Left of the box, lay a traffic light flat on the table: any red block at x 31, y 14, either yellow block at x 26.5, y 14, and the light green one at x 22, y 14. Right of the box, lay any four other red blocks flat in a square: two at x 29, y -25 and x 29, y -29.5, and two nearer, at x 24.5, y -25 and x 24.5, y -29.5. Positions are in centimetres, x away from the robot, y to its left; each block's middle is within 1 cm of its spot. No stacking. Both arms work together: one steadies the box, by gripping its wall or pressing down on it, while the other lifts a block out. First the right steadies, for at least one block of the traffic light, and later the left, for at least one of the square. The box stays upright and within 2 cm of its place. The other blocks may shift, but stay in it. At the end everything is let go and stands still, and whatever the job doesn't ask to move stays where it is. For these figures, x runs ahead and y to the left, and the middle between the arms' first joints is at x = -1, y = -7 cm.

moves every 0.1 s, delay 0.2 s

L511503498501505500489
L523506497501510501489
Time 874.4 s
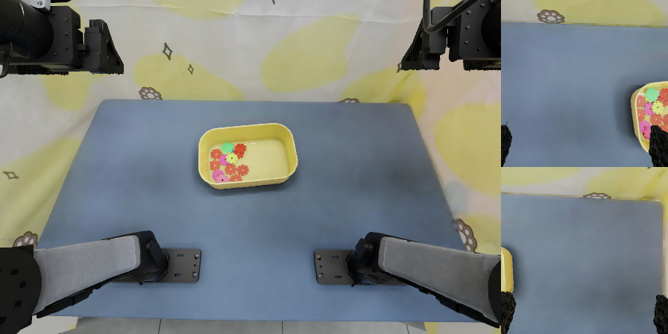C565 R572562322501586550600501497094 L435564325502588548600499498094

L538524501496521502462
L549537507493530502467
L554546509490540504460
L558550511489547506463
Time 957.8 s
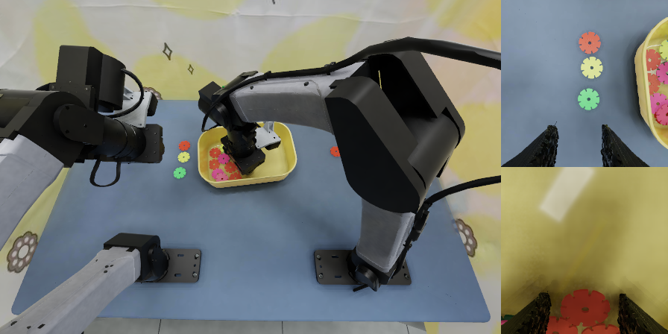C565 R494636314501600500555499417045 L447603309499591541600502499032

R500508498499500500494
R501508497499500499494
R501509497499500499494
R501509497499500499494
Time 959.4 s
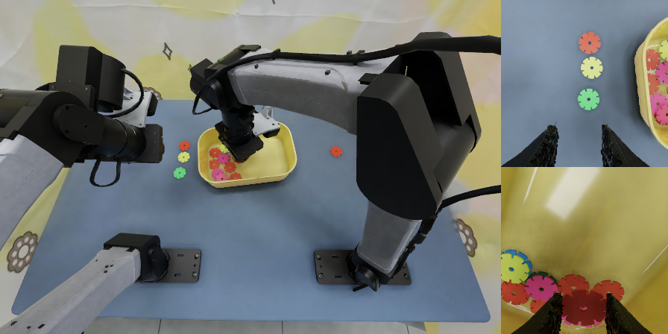C565 R492619316498600502556502417031 L447603309499591541600502499032

R512484490498500497500
R507504490497499497500
R505504494
R505503496
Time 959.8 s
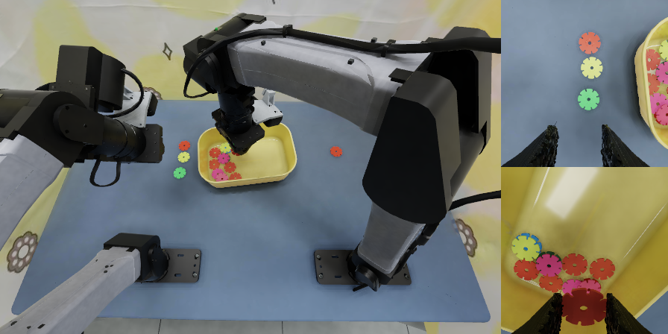C565 R493614315500600500556500417031 L447603309499591541600502499032

R502498499
R501497500
R501497499
R501497500
R501497499
R501497499
R501497500
R501497500
R501497500
R501497500
R501497499
R514491502502498502500
R526486505504495503500
R545486505504491503500
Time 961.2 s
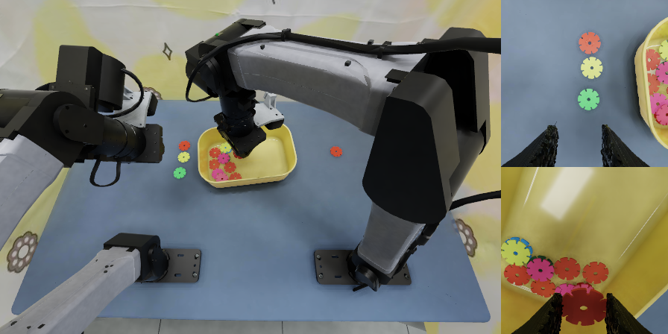C565 R494616314502600498556498417032 L447603309499591541600502499032

R558483508506487504500
R567486508506482504500
R571491507505477503500
R572494507505473502500
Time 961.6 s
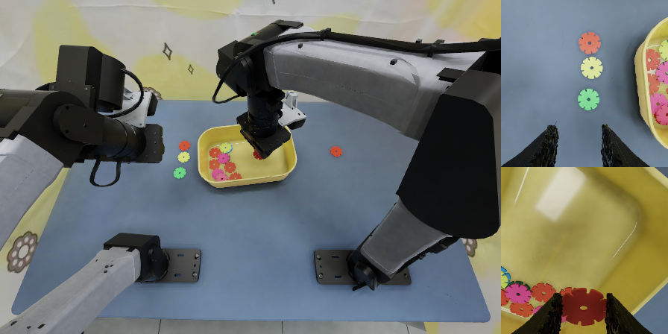C565 R512615314502600498561497420032 L447603309499591541600502499032

R573496507505470502500
R572495507505468502500
R572495507506468501500
R563506506504469503500
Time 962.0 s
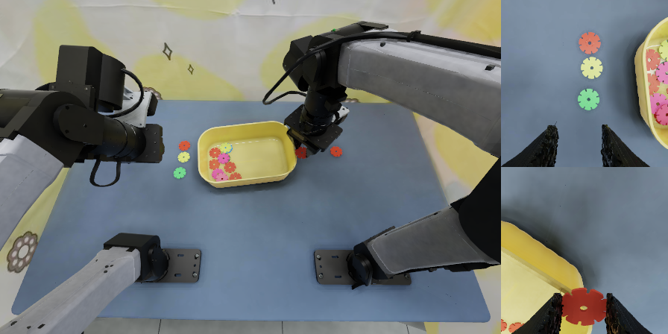C565 R537617315501600497574497433032 L447603309499591541600502499032

R555517504502471505500
R535529505503475505500
R520537507504480504500
R505538508504485503500
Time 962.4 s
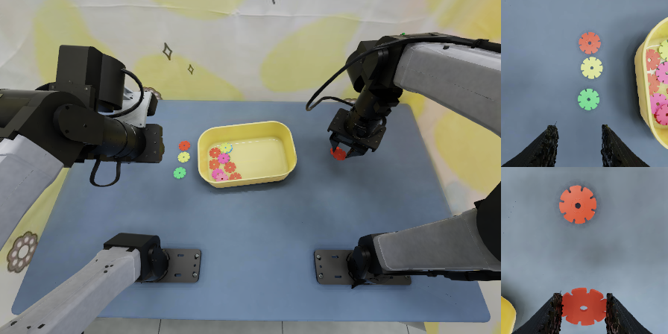C565 R559622314500600496586498448032 L447603309499591541600502499032

R500535511505490503500
R500524514507495500500
R501518513507498498500
R501509512506499498500
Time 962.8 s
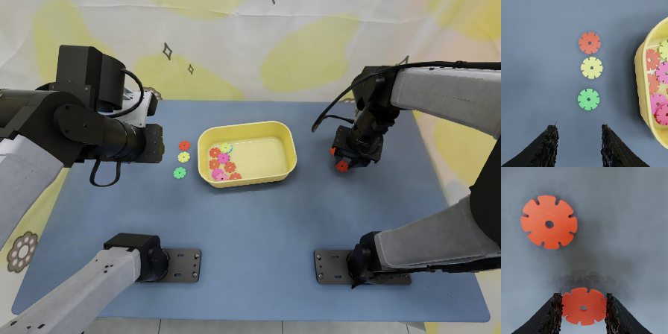C565 R560634313499600495591499458032 L447603309499591541600502499032

R501504510504499499500
R501501508503499499500
R501500506503499499500
R501499506503499499500
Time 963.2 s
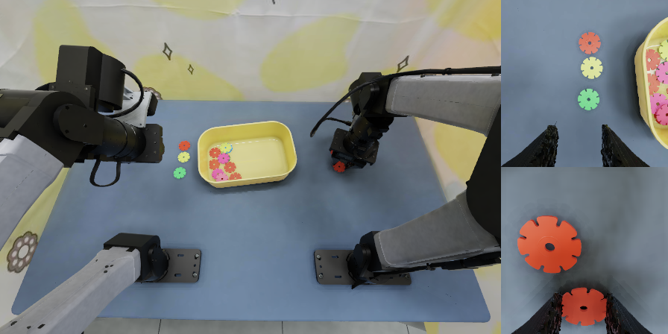C565 R560636315499600498591500458032 L447603309499591541600502499032

R501499505
R501499504
R501499504
R501499503
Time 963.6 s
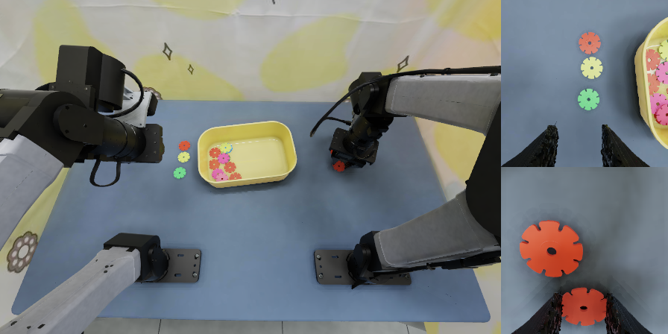C565 R560636315499600499591500458032 L447603309499591541600502499032

R501499503
R501499502
R501499502
R501499502
R501499502
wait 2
R501499501500499499514
R500500500500499500509
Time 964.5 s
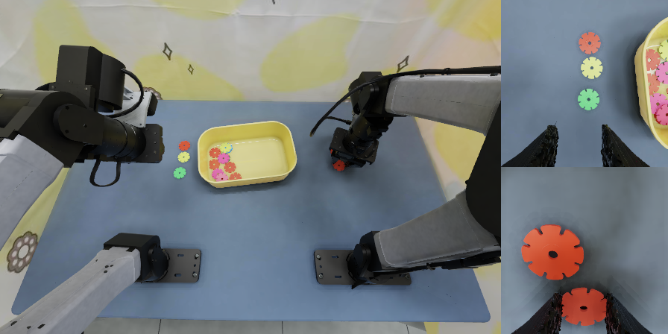C565 R560636316500600499591500458032 L447603309499591541600502499032

hold
hold
R499491502501499500500
R499482503503499500500
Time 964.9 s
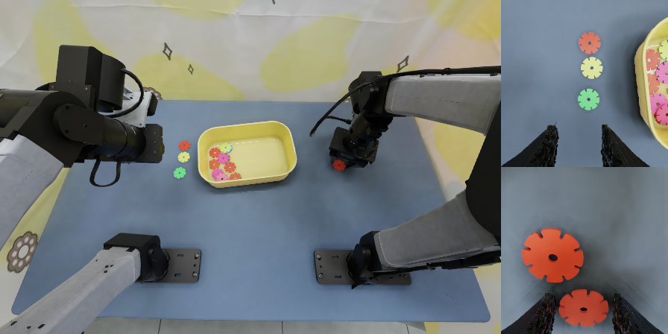C565 R560636316500600500591500458041 L447603309499591541600502499032

R499472503
R500463502
R499446501501502500495
R499434497500503500495
R482432492499507501494
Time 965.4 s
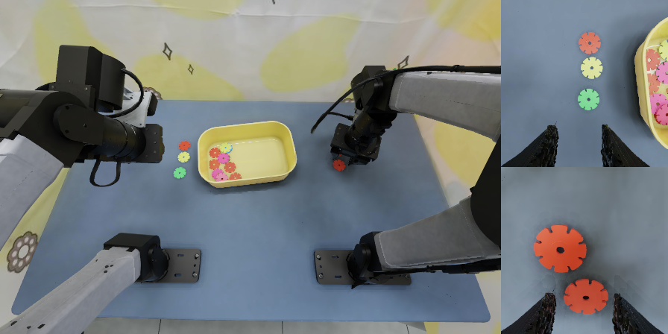C565 R560630318500600503591501459039 L447603309499591541600502499032

R465437486497511501494
R443466485495515502494
R433490489495519502494
R430505490495523502494
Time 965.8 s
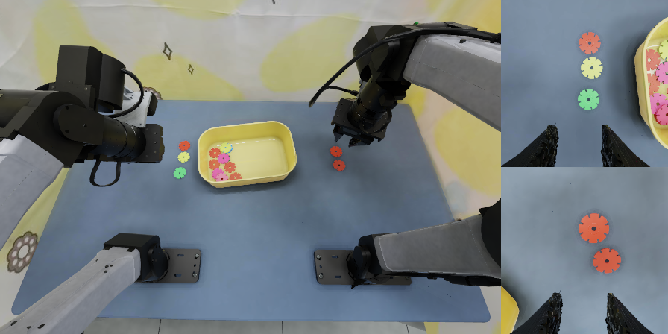C565 R550612320500600507590503458031 L447603309499591541600502499032

R430508494495526501494
R429506499498528501494
R427504503500529502494
R427504505501528502494
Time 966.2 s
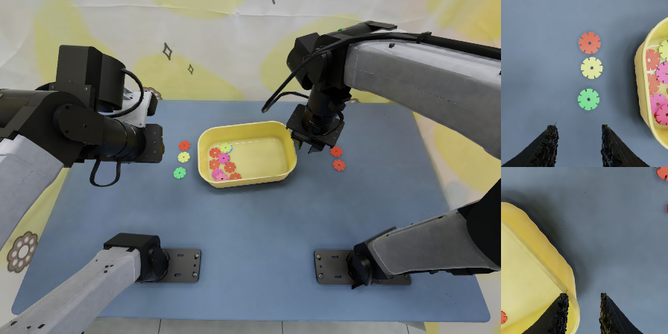C565 R526616315501600500585500447022 L447603309499591541600502499032

R426505506501528503494
R433505502500526501494
R439505497498524499494
R445507500499521501495
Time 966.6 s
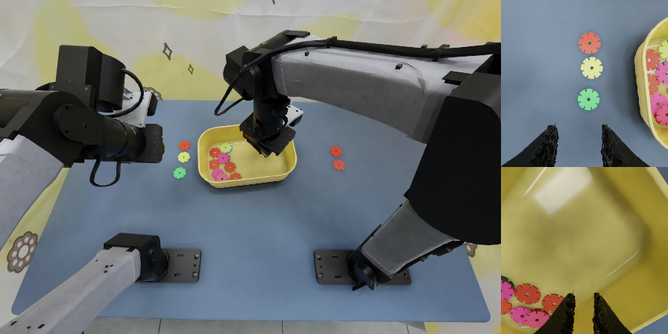C565 R502619314501600500574500433014 L447603309499591541600502499032

R449510503500518502500
R470519499498515500500
R483527498498512498500
R494525499498509498500
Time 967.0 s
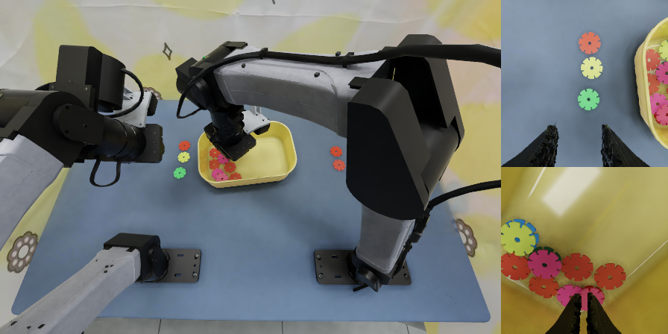C565 R485623314500600501565501424008 L447603309499591541600502499032

R497522500498507499500
R501516499498505499500
R501512499498504499500
R501509498498503499500
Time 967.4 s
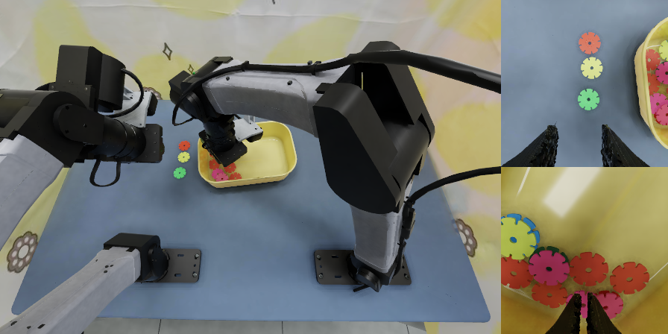C565 R484629314500600501561501421008 L447603309499591541600502499032

R502508498498503498500
R503508497497503498500
R503507497497503498500
R503507497497503498500
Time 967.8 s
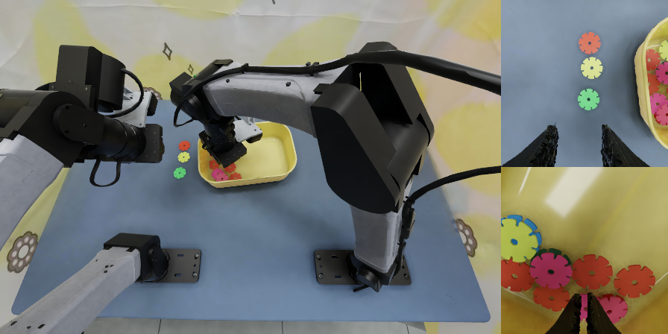C565 R483629314499600502561502421008 L447603309499591541600502499032

R503507497497503498500
R503507497497503498500
R503507497497503498500
R502505497498503498500
R502502498
R502500498
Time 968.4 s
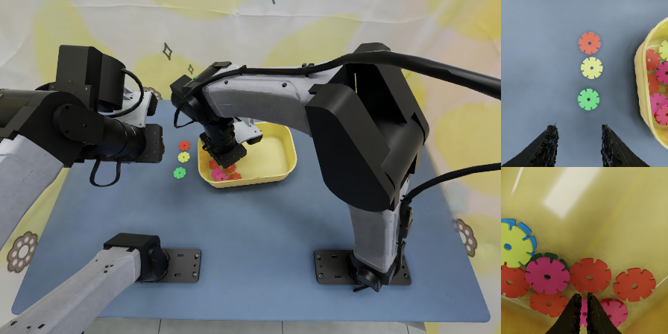C565 R484631314501600500559500419008 L447603309499591541600502499032

R502500498
R502500498
R502500498
R501500498
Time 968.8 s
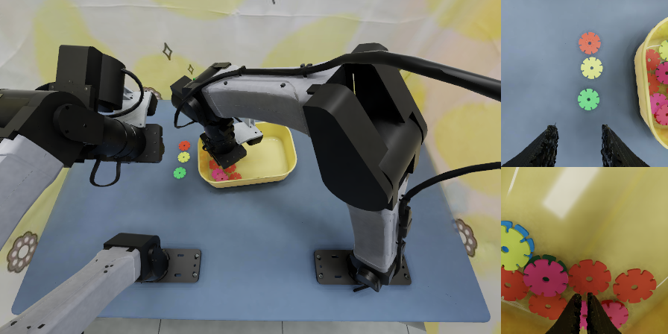C565 R484631314501600500558500419008 L447603309499591541600502499032

R502500498
R502500498
R501500498
R501500498
R501502498
R501505497
R501508496
R501510496
R499512497
R497512499
R497511500
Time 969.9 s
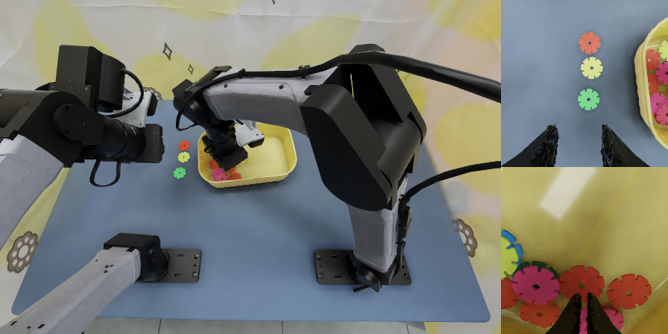C565 R485633313502600499558498418008 L447603309499591541600502499032

R496510500
R500502505502498503500
R504496510503498505500
R508496511503498505500
